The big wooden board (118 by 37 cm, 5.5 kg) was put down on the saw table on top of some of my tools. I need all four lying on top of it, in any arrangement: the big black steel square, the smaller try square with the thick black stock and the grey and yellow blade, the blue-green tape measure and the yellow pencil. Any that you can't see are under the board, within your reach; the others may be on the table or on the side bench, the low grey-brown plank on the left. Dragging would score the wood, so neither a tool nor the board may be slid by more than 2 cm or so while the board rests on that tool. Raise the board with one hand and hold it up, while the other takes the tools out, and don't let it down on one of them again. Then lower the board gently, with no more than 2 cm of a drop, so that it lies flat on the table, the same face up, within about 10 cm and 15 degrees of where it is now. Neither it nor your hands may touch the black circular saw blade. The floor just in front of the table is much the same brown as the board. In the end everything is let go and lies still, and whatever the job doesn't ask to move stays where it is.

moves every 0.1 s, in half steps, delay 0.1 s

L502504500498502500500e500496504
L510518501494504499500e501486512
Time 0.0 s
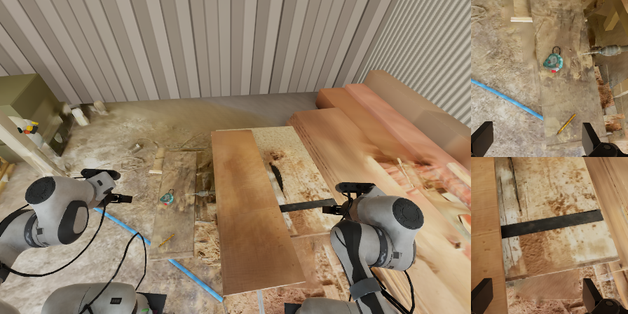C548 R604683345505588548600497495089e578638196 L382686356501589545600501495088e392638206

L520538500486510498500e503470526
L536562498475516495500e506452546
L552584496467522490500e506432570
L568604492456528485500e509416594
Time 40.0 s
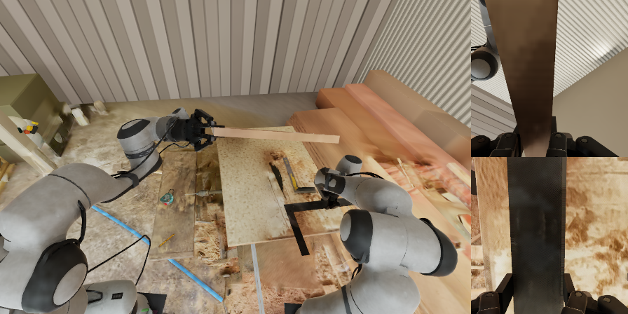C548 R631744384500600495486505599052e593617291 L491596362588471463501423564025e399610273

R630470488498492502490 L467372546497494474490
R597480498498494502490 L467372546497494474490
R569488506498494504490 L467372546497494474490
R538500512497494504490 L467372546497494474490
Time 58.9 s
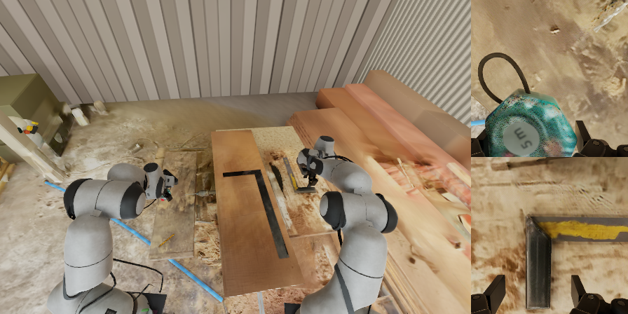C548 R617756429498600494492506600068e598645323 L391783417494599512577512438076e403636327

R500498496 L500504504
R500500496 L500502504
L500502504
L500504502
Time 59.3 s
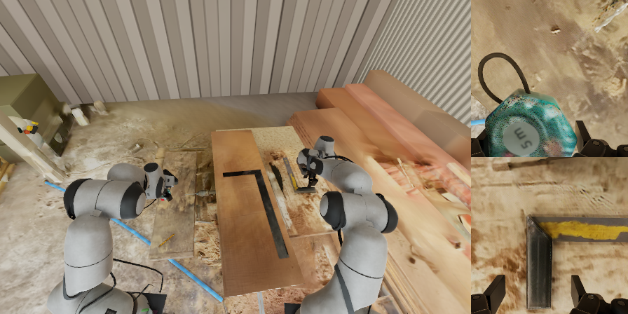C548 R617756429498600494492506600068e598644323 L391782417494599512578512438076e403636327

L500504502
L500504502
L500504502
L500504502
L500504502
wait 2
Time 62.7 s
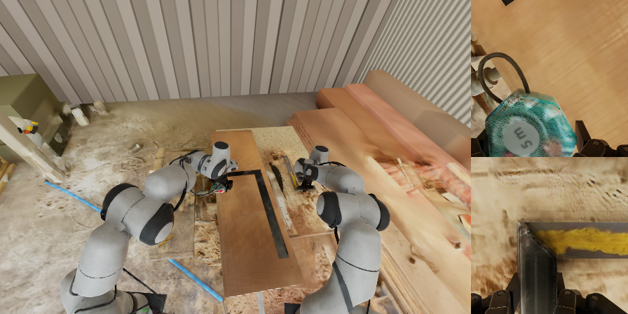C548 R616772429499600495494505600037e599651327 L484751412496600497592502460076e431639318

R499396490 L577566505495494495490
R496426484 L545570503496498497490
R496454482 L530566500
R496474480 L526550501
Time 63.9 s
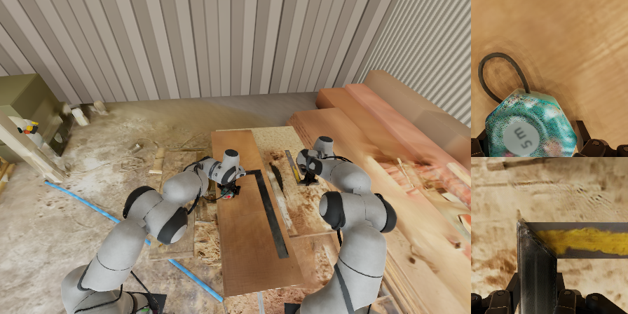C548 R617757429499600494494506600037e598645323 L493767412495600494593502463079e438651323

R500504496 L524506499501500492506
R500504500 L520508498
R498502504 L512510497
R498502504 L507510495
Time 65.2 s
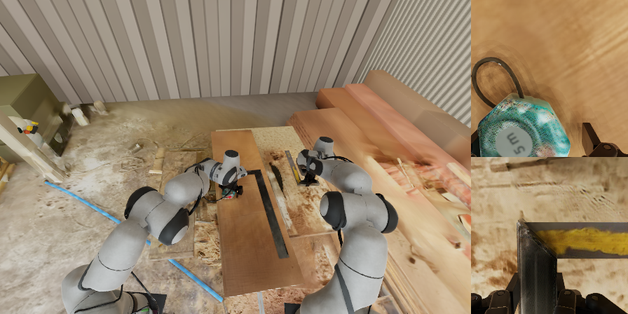C548 R616757429499600494494506600037e598644323 L496768412499600494593499463088e438652323

hold
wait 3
R494484497 L500480498
R489466493 L500462498
R471438479 L498424496
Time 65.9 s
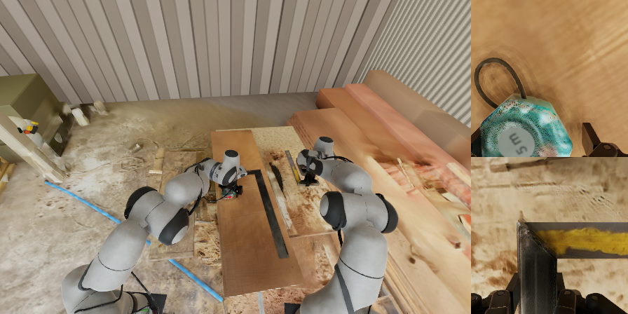C548 R616757429499600494494505600037e598644322 L496767413499600495593499463088e438652323

R455416465 L493390493
R419422431496504500490 L460386471498504504500
R390436405494508499490 L430396452497508506500
R365458381494512499490 L384434423497514508500
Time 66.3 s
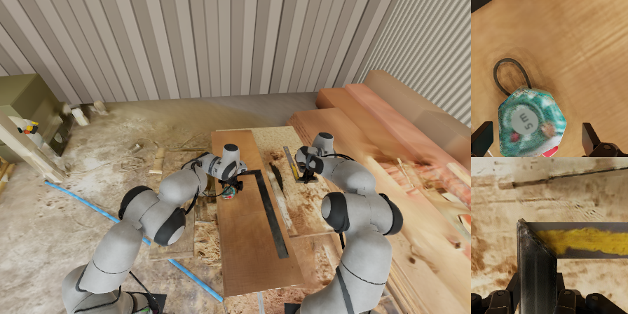C548 R612748428499600497493503600037e596639319 L496757413500600496593499463088e437647321

R355476370494514499490 L351466401497518510500
R355486368498514498490 L331486385499520512500
R359488368500514498490 L326492378501522512500
R363488369500514498490 L328490374501522510500
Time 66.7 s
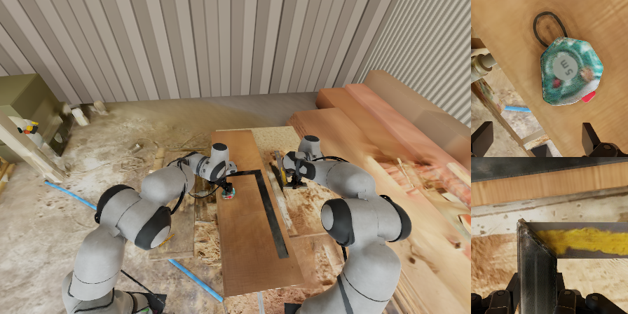C548 R590743414498600494498506600037e589628309 L480749406497600494590501457088e429634313

R366486373502514498490 L331486371501524508500
R366484377502516500490 L334484373503524508500
R365484379502516500490 L336484375503524508500
R365482381502516500490 L338484377505524507500
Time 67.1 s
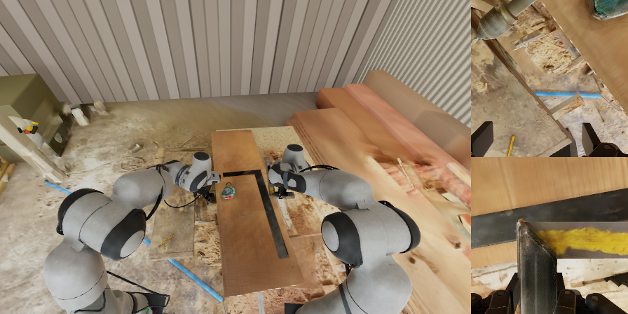C548 R564743395499600493503507600037e582619296 L453750390490599494585505448088e416621301

R365482385502516500490 L341484380505524505500
R366482389502516500490 L341484382505524505500
R366482391502516502490 L341482386504526503500
R377492402502516502490 L350488391504526503500
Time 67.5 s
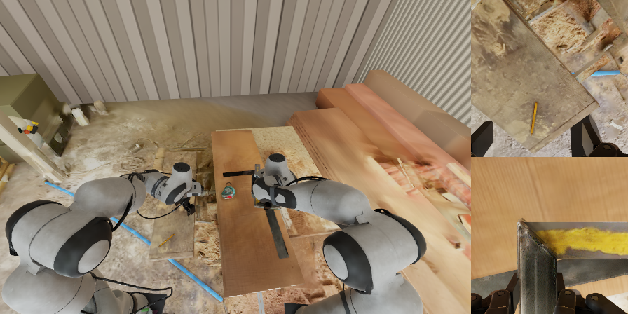C548 R542741378500600493509507599037e577615286 L429750374485599495579509439088e402613289

R389502411502516502490 L359496396504526503500
R417536433502514500490 L385526413506522503500
R442568451502510502490 L409554428506518501500
R471586473502508502490 L444598452506512501460
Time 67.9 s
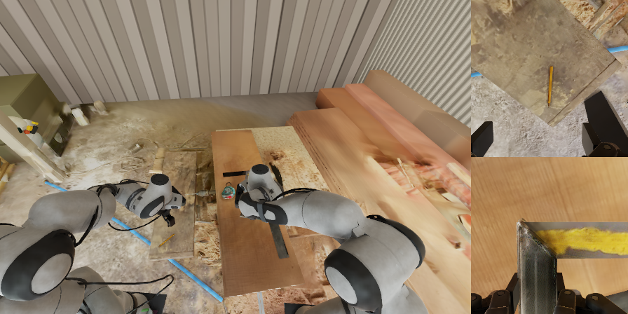C548 R525743365499600494514506599037e574614281 L408752361483598497573510432088e390610279

R489594491 L468632472504510502460
R496584502 L484658488502508504460
R497572508 L490676497501506506460
R497554512 L492670503499504508469
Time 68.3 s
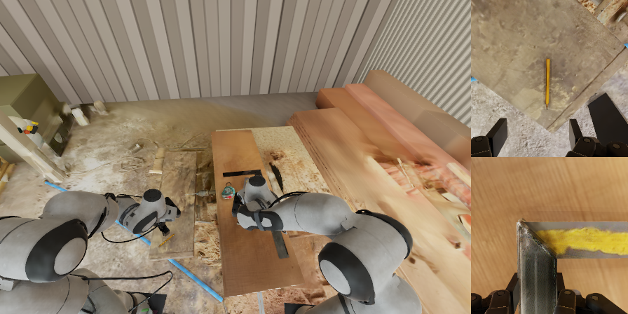C548 R522755361498600494516506599037e572615285 L404769356485599500571511430060e394612287

R497542512 L493660507499502508479
R500532514 L497632512499502506489
R500526514 L504608514
R502518514 L512582513
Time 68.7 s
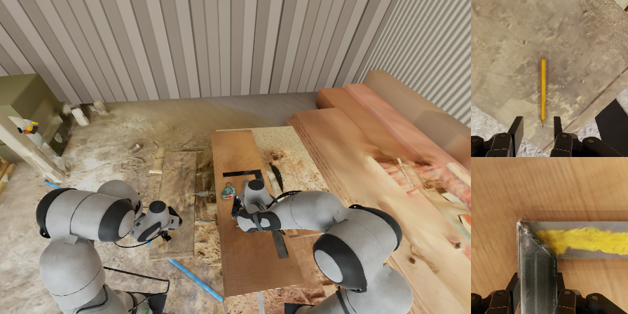C548 R522761361498600494516507599037e571617290 L401789355483599500570512430034e408622309

R502512514 L515564510
R501508512500502498524 L517540508
R501506512502502498524 L517524506
R502506514502502498524 L518512502
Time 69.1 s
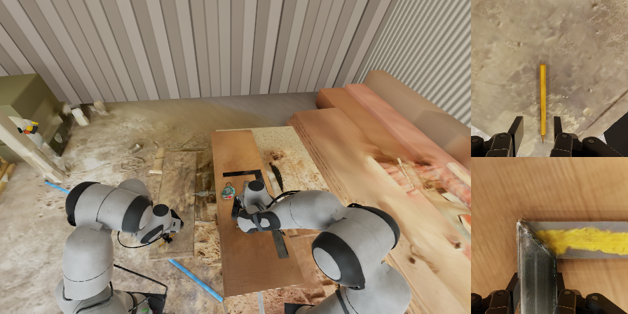C548 R522763361498600494516507598040e571618291 L400798356482598500570513429034e413630317

R499506510500502498518 L520508502
R499506506498500498510 L520506500
R497506504 L520506498
R498506502 L516506498
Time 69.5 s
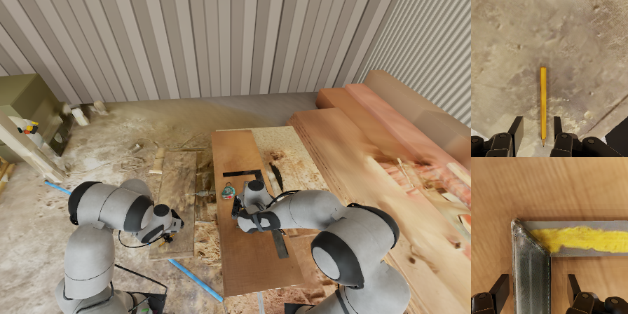C548 R522763362498600495517505598061e571618291 L401799356482598500570513429034e414630318

L510504499
L504502500
R502498496
R502496496
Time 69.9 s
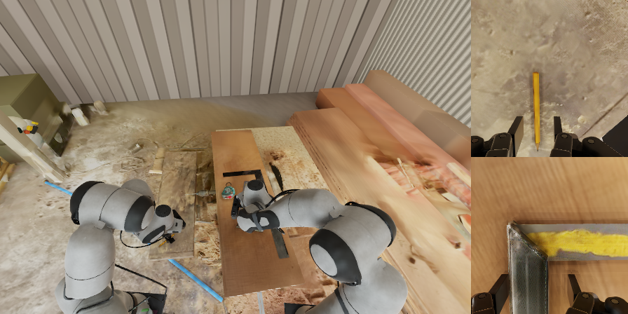C548 R522764363498600494517506598061e570619293 L403799356482598500570513429034e415631318

R502496496
R502496498
R502496498
hold
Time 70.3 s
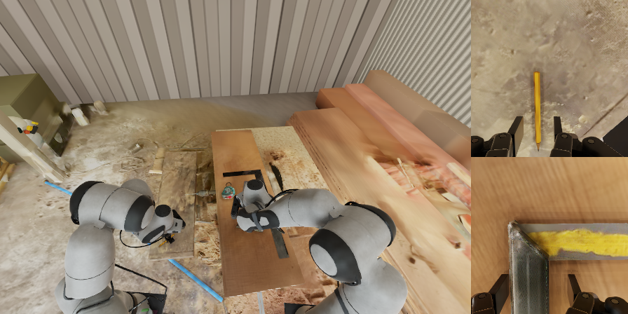C548 R522764362499600493516507598061e570619293 L403799356482598500570512429034e414631319

hold
hold
hold
hold
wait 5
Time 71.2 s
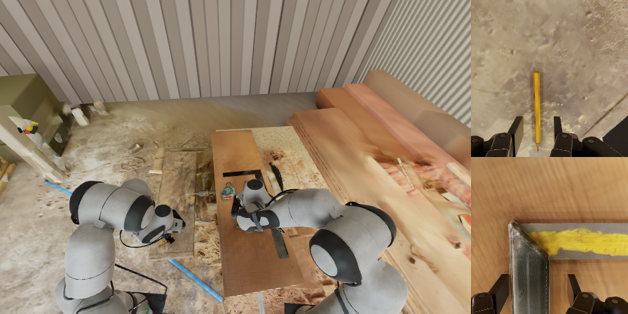C548 R522763363499600494516507598061e570619292 L403799356482598500570512429034e414631319

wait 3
R502482498
R502462498
R502420498
R502384498
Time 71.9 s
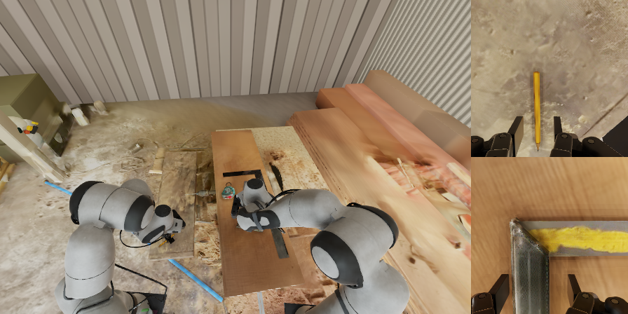C548 R522761362500600493517506598061e571618290 L403799356482598500570512429034e414631319

R531370504
R559370509
R611398515 L492512501
R648428520 L486526500
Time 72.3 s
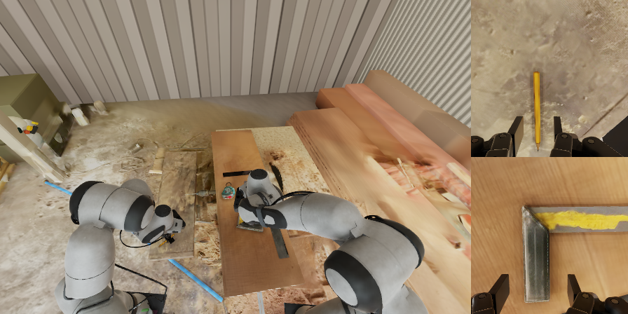C548 R528743363501600494517506598061e574613278 L403799356482598500570512429034e414631319

R670452520 L484536500
R678464519 L484546500
R673466517 L486546502
R669464518501498506500 L489542505
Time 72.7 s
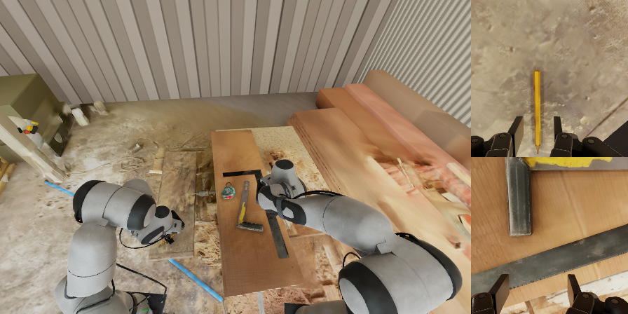C548 R554734367501600494518506598061e579611269 L402802356483599500570512430034e415633321

R667462518 L493536507
R670462520 L495530507
R655464520 L497526504
R642466523 L497522504
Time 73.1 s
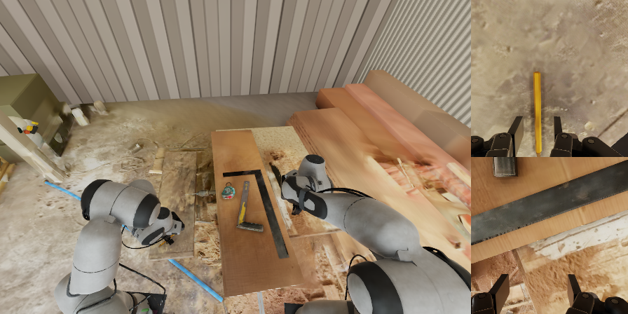C548 R580729370499600494519506598061e583610266 L401805356482598500569512429034e416636324

R604474524 L496522502
R575480523 L498522502
R541490519 L498522502
R520498518 L498522502
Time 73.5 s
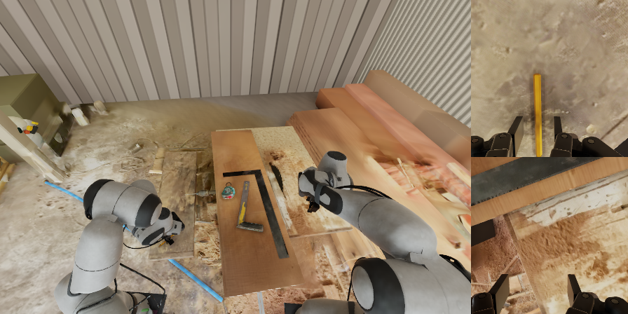C548 R596724371498600495519506598061e585610265 L401807357482598500569512429034e417638325

R510502515 L498518502
R508504515 L498516502
R508504515 L498514502
R508504515 L498514500
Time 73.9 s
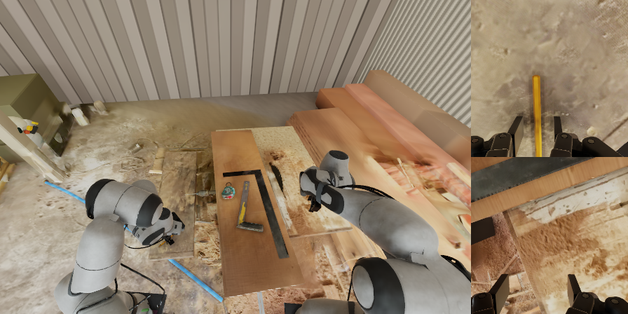C548 R597724371499600495518506598061e585610265 L401807357482598500569512429034e417639325

R508504513 L498512500
R507504511 L498510500
R500500500 L500500500
R500500500
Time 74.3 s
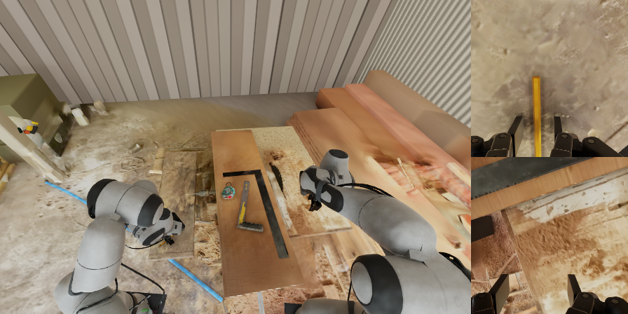C548 R598724373499600494517506598061e586610266 L401808357482598500569512429034e417639326

L500498500
L500496498
L500494498
L500492498
L500492498
L500494498500500500466
L500494498500500500466
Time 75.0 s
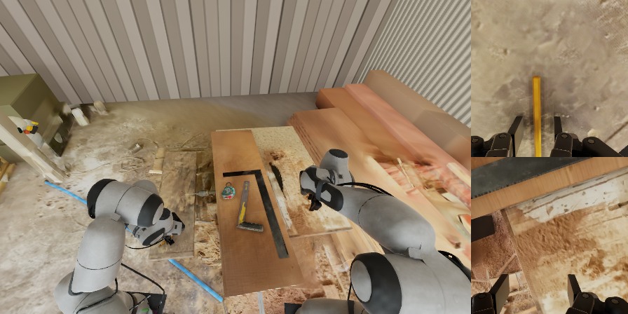C548 R598724373499600494516506598061e586610267 L401808357482598500569512429033e417639326

L500494496500500500469
L501494494500500500479
L501490492498502500489
L501490492498502500495
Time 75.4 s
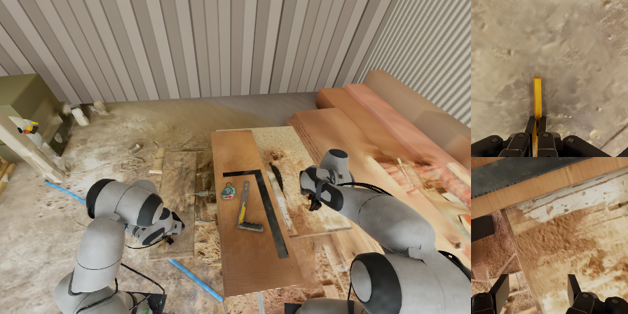C548 R598724373499600494516506598061e586610267 L401808357483598500570513429006e417639326

L501470490498500500495
L501448488500500500495
L502414484
L501382476
L499380474
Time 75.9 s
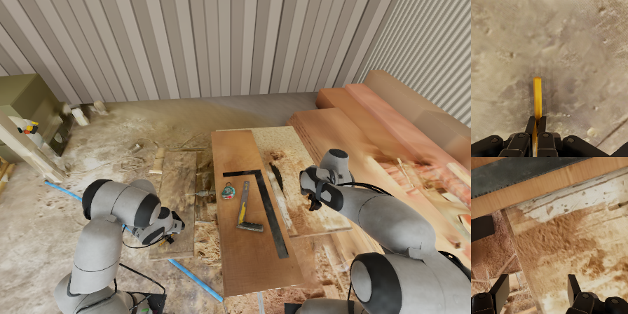C548 R598724373499600494516506598061e586610267 L401804358483599501570513429006e415636323

L501388472
L502418469
L500448470
L499470472
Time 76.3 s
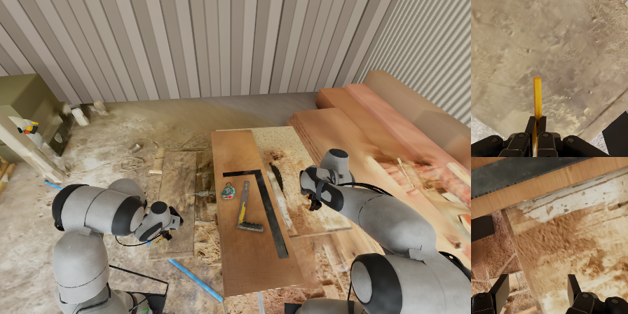C548 R598724373499600494516506598061e586610267 L402792358483599502570513430006e410625313

L497482474
L495486478496502502495
L496486480
L498486486
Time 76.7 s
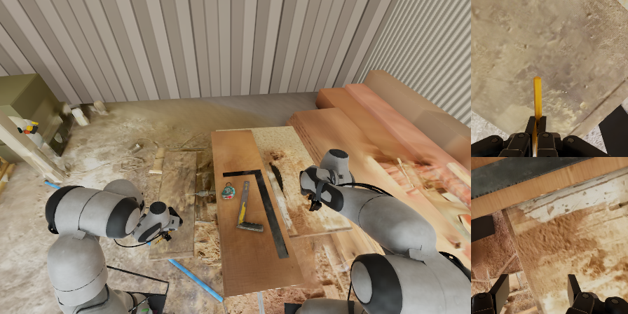C548 R598724372499600494516506598061e586610266 L401790356483599501570512430006e409623310

L501488492
L502492496
L500496498
hold
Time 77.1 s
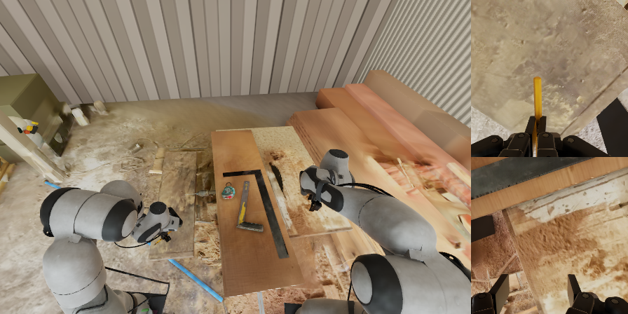C548 R598724372499600494516506598061e586610266 L402788354483599500569512429006e408622308

hold
L498504502
L500504502
L500504502
L500504502
L500504502
L500504502
L500504502
L500504502
L500504502
L500504502
L500502502
L500502504
L502502504
L502500504
L502500504
hold
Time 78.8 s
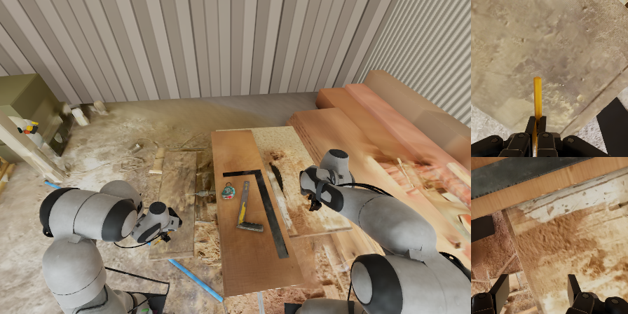C548 R598724372499600494517506598061e586610266 L401788354483598500570512429006e408622308

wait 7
L502482500
L504462500
L510420497
L511380495
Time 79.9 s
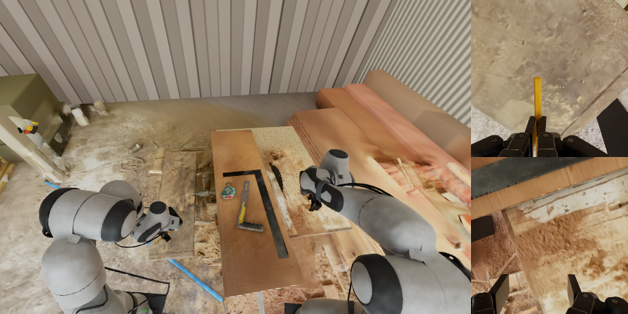C548 R598724372499600494517506598061e586610266 L402787355483598500569512429006e407620306

L515336490
L518308486
L527304475
L536312467
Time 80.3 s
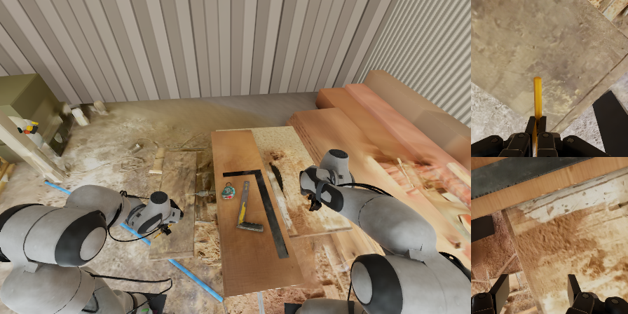C548 R598724372499600494517506598061e586610266 L404772357481598499570513430006e399613292

L577364452498502496495
L612412444496502497495
L646458440492500499495
L659486445490498501495
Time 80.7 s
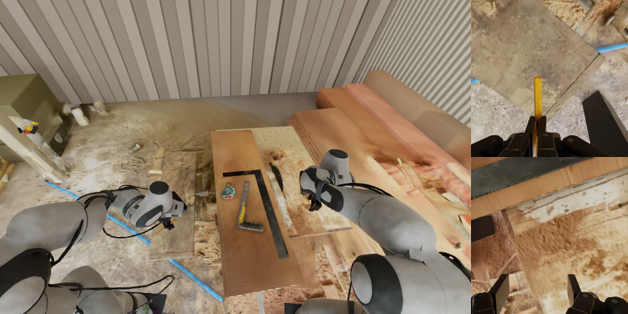C548 R598724372499600494517506598061e586610266 L415749354484599500569511429006e384610270

L663496452488496503495
L663500462489496505495
L663502468489494507495
L664502472491494507495
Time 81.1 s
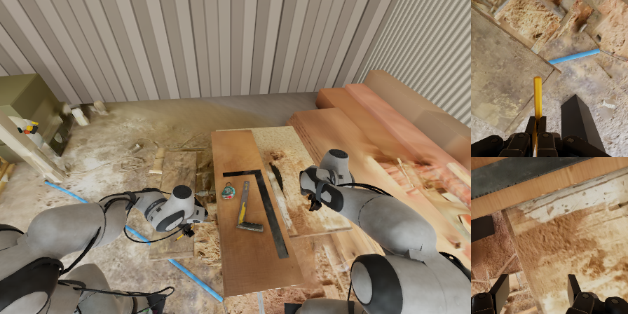C548 R598724372499600494517506598061e586610266 L444747344487599495568505427006e391610273

L666502472491494507495
L666502474489494505495
L668502474489494505495
L669502478489494505495
